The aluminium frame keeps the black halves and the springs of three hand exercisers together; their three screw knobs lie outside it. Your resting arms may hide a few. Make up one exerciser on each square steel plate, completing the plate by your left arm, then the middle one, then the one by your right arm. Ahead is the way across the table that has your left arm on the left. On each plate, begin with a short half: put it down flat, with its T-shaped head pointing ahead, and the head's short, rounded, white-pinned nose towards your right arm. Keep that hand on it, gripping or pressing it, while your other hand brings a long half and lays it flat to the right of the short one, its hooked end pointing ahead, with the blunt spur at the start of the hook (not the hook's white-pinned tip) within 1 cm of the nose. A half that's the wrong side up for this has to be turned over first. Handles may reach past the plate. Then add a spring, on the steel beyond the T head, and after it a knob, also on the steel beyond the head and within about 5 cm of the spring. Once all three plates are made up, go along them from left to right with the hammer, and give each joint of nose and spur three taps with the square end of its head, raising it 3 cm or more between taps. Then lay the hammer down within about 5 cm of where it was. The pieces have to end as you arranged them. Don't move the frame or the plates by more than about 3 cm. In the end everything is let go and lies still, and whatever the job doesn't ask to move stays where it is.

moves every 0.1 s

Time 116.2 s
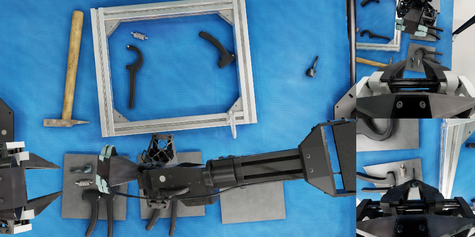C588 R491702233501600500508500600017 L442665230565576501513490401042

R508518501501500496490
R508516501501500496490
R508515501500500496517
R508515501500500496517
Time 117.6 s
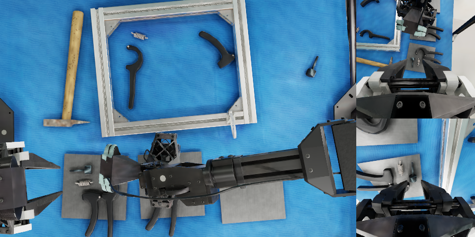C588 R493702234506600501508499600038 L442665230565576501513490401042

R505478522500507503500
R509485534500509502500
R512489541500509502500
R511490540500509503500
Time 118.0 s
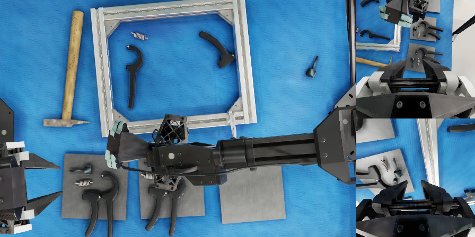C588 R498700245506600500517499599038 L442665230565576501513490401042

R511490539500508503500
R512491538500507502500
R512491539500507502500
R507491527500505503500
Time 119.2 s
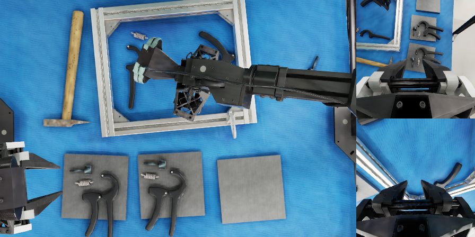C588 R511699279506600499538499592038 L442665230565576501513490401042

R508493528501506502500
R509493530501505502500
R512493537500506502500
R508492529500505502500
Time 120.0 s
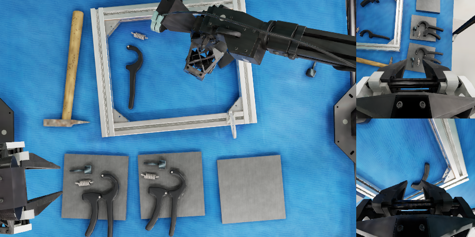C588 R518699299505600498550500586038 L442665230565576501513490401042

R505499522500505501500
R504501518500504501500
R503503516500504501500
R501502515501504501500
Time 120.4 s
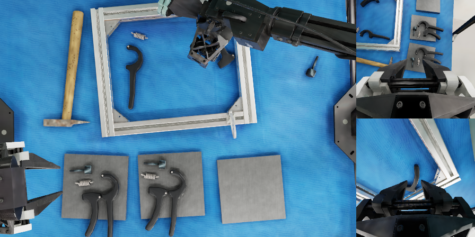C588 R521700305505600497555500584038 L442665230565576501513490401042

R501504511
R500504506
R500505504500501501500
R502505502
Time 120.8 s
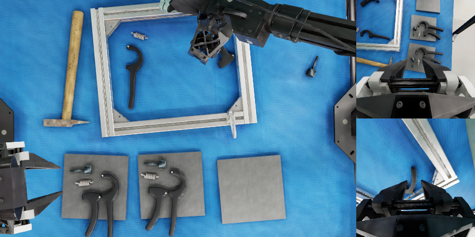C588 R521702306504600498556500583038 L442665230565576501513490401042

R499503504500501501500
R495502505501500502500
R494500505502500503500
R496499504
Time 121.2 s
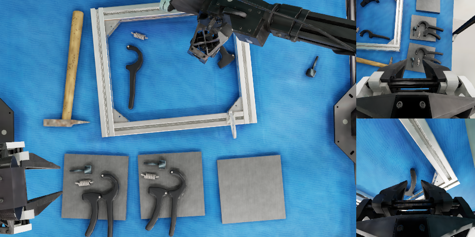C588 R520703307502600498556500583038 L442665230565576501513490401042

R497499503
R499499502
hold
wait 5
R499503500
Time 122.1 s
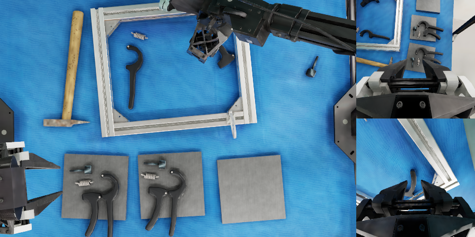C588 R520703307501600499556500583038 L442665230565576501513490401042

R500506500
R500509499
R501510499
R502511498
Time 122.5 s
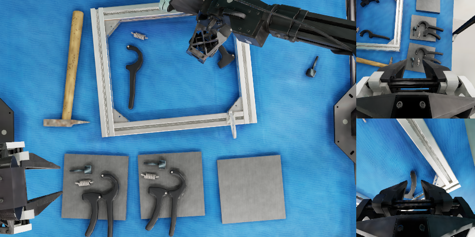C588 R520705307501600499556500583038 L442665230565576501513490401042

R501510498
R501508498
R501506498
R501504498
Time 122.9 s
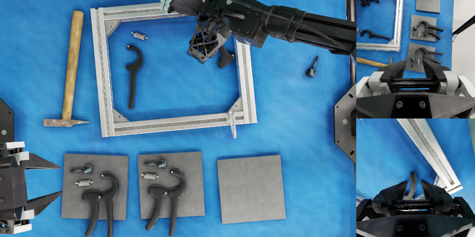C588 R520706307501600499556500583038 L442665230565576501513490401042

R501503498
R501503498
R500503499
R500503499
R500501499
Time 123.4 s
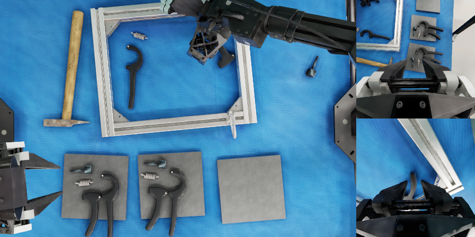C588 R520707307501600499556500583038 L442665230565576501513490401042

hold
hold
hold
R500499500500500500462 L500499501502503498500
R500499500500500500462 L501498503503506496500
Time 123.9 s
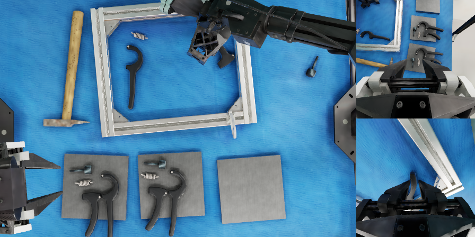C588 R520707307501600499556500583019 L443664230566575500511491401042

R500500500500500500477 L504495504507510494500
R500500500500500500486 L506493506511511492500
R500500500500500500486 L511491507514511492500
R500500500500500500486 L514490506515511492500
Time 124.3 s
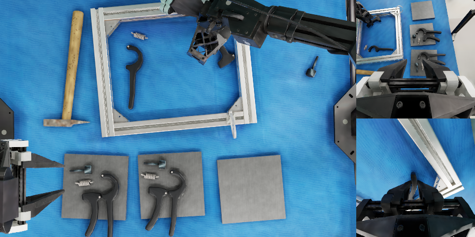C588 R520707307501600499556500583015 L445661231573569500497504400042

L515489507516510492500
L516487507516510492500
R498491501501500502490 L516485506516510492500
R495484502502500503490 L516485506516509492500
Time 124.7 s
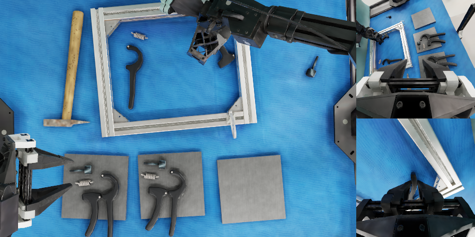C588 R520707307501600499556500583015 L450658234579562504485525404042

R493470502504499506490 L516485506516509492500
R491458503505499509490 L516484506517509492500
R492453499503501511490 L516484506517508493500
R493452495500503512490 L515484506517507493500
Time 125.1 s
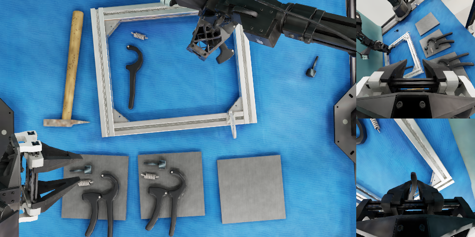C588 R518695308492600503557502582015 L455653236584554507477547415042

R496466495499503509490 L511488504511505495500
R494467491495504511490 L510489504511504496500
R493465488492506513490 L512488505512505496500
R493467491493505512490 L511489504510504496500
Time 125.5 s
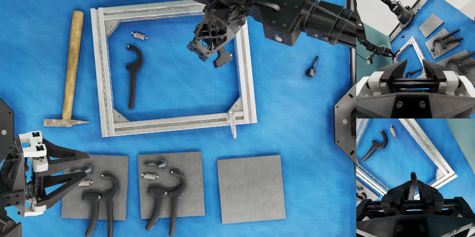C588 R515684304480598497561515578015 L459650238587549510474561425042

R492466490492505512490 L510489504511504496500
R491464485490504513490 L511488504513505496500
R492466487492503512490 L510489504511504497500
R491465486492503513490 L510488505511503496500
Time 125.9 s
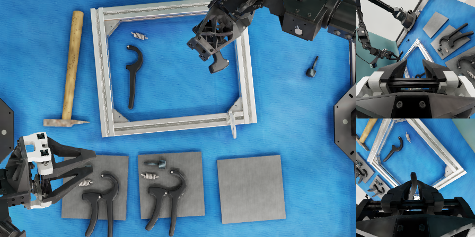C588 R513674299467593488562531572015 L462647239589544512472573437042

R491464484490503514490 L511487505513504496500
R492467487491503512490 L510488504511504497500
R491466485490503513490 L511488505512503497500
R489464483488502514490 L513486506514504496500
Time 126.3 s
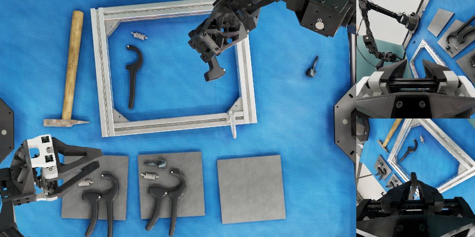C588 R510663293453586478559549565015 L466644241591539514471583452042

R491471487491501511490 L510489505511503497500
R491483486488502509490 L510488505512503497500
R488489482484502508490 L512486505515504497500
R487493478481502508490 L514486507518504497500
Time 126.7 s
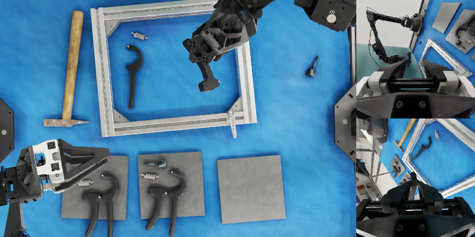C588 R506657287444576466555564554015 L470641243593534515471591471042

R486496477479502508490 L515488508520504498500
R486499477478502507490 L515491508520504499500
R486499478478503507490 L515494507520504500500
R487499478478503507490 L515495507520504500500
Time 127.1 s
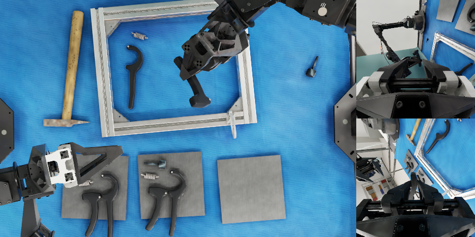C588 R502656278438561451551579533015 L475639246594530518470595499042

R486498477478502507490 L515496508520504500500
R486499476477502506490 L514496508520504501500
R486498475478502506490 L514496508520504501500
R490498481485501504490 L509496505512503500500
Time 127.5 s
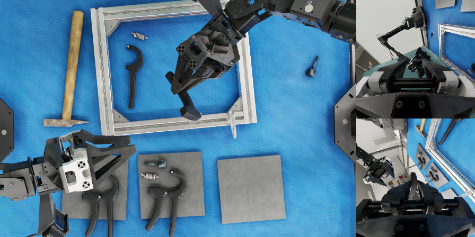C588 R498656271432543440547588509015 L479639248594528519468591525042

R491498482487501504490 L508495506511502500500
R491498483487501504490 L508495506511502500500
R491498483488501504490 L509495505511502500500
R493499487492500503490 L506496504507501500500
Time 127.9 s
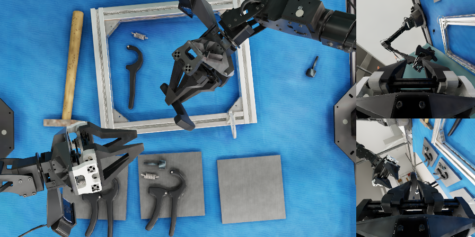C588 R496656267430533437545589496015 L482639250594527519468586540042

R494499489492501503490 L505496503506501500500
R495499489491501503490 L504495504507501500500
R495499489490501503490 L505495505508501499500
R495499489491501503490 L505495504508501499500
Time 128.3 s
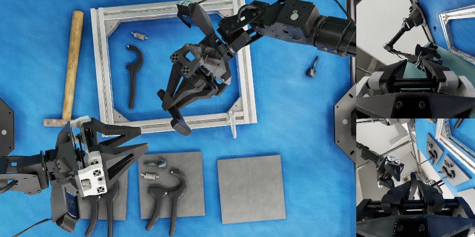C588 R494656264428525435543589485015 L484639250595526520468581550042

R496499492493501503490 L503496503505501499500
R496498492494501502490 L503498503505501500500
R496497492494501503490 L504499503506501501500
R497498493496501502490 L502498503503500500500
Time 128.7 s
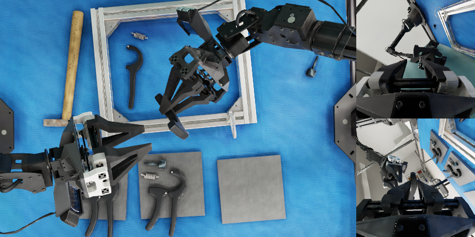C588 R493656262426519436542588478015 L485640251595526519468575557042

R499499494497500502490 L501497502
R499500496 L500496503
R499499498 L500496502
R499499497 L500496502
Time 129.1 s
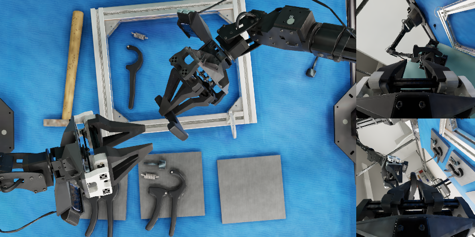C588 R493656262426518436542588476015 L485640251595526519468575558042

R499498497 L500496502
R499499497 L500496502
R500500498 L499497502
L499497502
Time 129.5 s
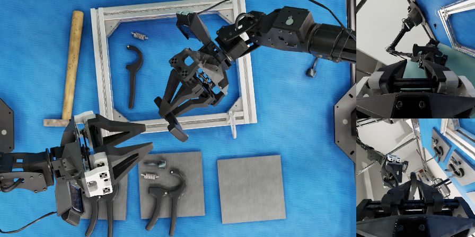C588 R493655261426517435541588476015 L485640251595525520468576557042

L499498501
hold
hold
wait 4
L509505502
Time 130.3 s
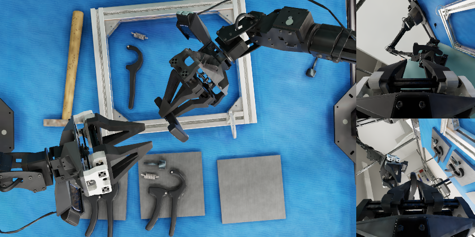C588 R493655261426517435541588476015 L485639252595525520468576556042

L515508504500499501500
L518510506
L517510505501499502500
L512508503
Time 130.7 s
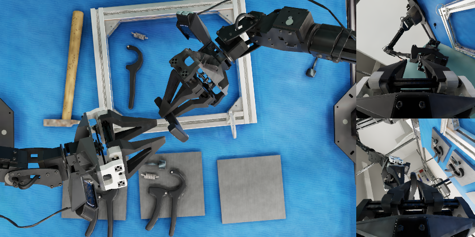C588 R493655261426517435541588476015 L491641253594525521467576556042

L510505502
L510502501
L510501502
L510502503500500500500
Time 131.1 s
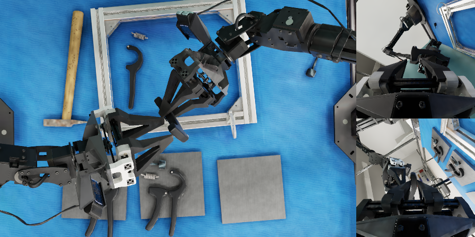C588 R493655261426517435541588476015 L494642254594525522467576556042

L510501502
L509501502
L506501501
L503501500
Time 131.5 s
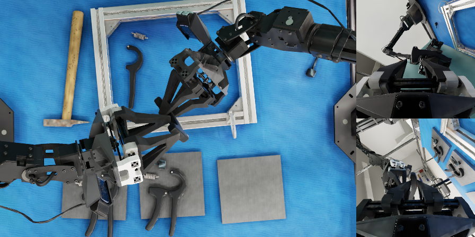C588 R493655261426517435541588476015 L496641255594525522467576556042

L502502501
L502502501
L501502500
hold
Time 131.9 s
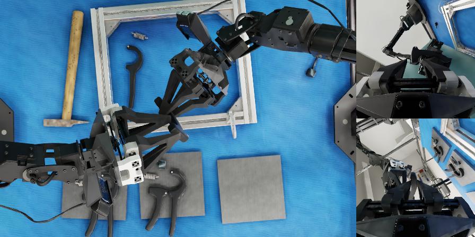C588 R493655261426517435541588476015 L496642255594525522467576556042

hold
hold
hold
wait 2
L500501500500500499460
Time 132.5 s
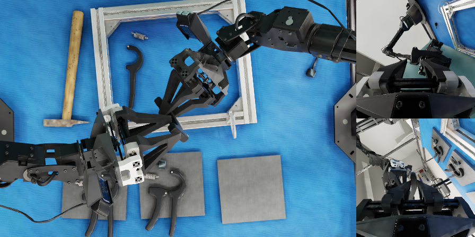C588 R493655261426517435541588476015 L496642255594525521467576556034

L500501500500500499460
L500501500500500500474
L499500501500500500482
L500500500501500500482
L500501500500500500482
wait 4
R500499500500500500521
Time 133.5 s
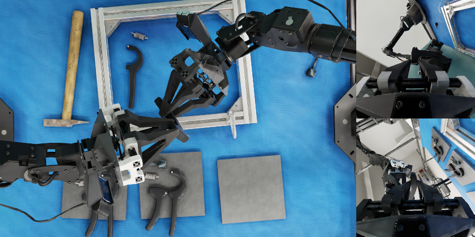C588 R493655261426517435541588476015 L496642255595525521467576556019

R500499501500500500521
R500499500501500500516
hold
hold
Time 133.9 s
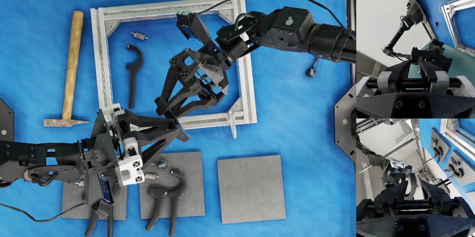C588 R493656261426517435541588477034 L496642255595524521468576556019

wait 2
R504495502
R508491505501500502500
R514491513501499500500 L501503498498500501490
R518494522502498497500 L502505497495499502490
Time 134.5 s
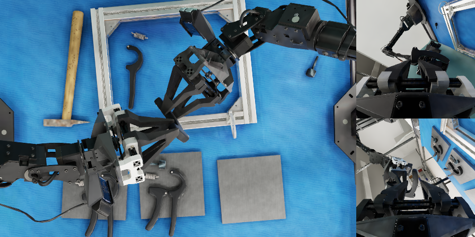C588 R496654263427518434542588478034 L496643255594526521467577555019

R516506525503497489500 L506511493489497503490
R511515524505496484500 L509512489484495502490
R502519519507495482495 L512513484481494502490
R495522515509496481495 L514513481480494501490
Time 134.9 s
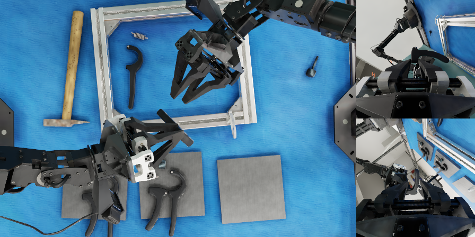C588 R500659270436536432560579485032 L499649252591534523460584536019

R488524511510497481500 L515514480480494501490
R484524508511498482500 L515513480481494501490
R479525500513499483500 L515513480481493502490
R475525497514500483500 L515513480481492502490
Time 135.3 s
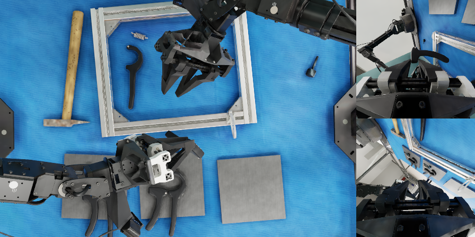C588 R495668272447558438577563494030 L504655247588542523455589512019

R471525494514502484500 L515512480480492501490
R469525494515503485500 L515512480480492501490
R469525495516504487500 L515512480481491501490
R470523496516504488500 L515512479481491501490
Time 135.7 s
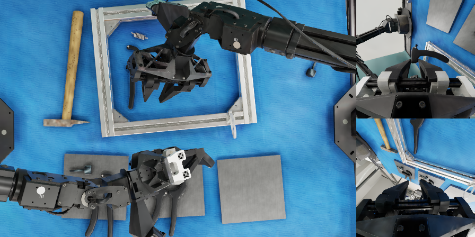C588 R486678270459577452588547499030 L508662242584550523453587485019

R475522499517506489500 L515512478481491501490
R478522503517507490500 L515511479481490501490
R481521507518507492500 L515511479480490501490
R482520509518508493500 L515511478480490500490
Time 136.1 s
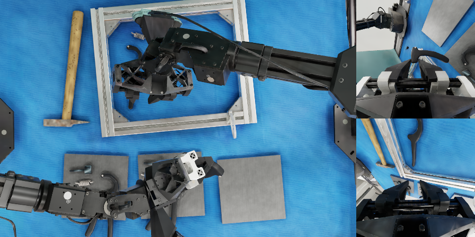C588 R481685271466589469594535498030 L513668237580556522454580462019

R484519509518508494500 L515510478481490500490
R484518509518508495500 L515510477481490500490
R486517508517507497500 L515509477481489500490
R487516506516506498500 L515509478481489501490
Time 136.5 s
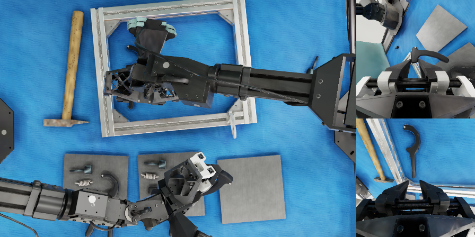C588 R477694273473596493596527493030 L518675231575563520461566436019

R490511504511503499500 L515509478481489501490
R492507503506500499500 L516508477480489500490
R495511502503500499500 L516508477480489500490
R497518502502500499500 L516507476480489500490
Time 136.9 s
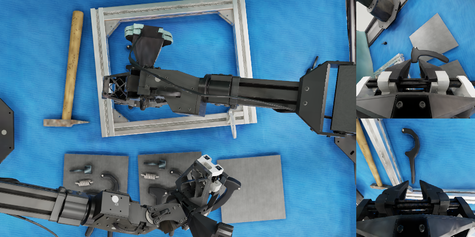C588 R476700274476597499597524493030 L523682225569570517472548417019

R497513501 L516506477481489500490
R496505500 L516506476481489500490
R497500500 L517505476481489500490
R497499500 L517505476481488500490
